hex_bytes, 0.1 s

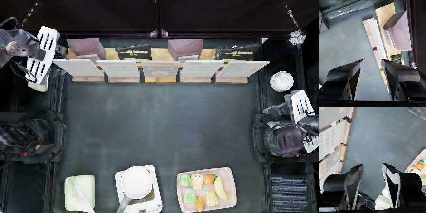R 305 583 52, -39 91 16, 36 31 -88, 31. L -294 624 218, 6 99 12, 32 -13 94, 32. Camera 865, 0 99 14, 100 0 0

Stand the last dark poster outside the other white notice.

8008008008008008007D075C6F877976E7A39D57BA
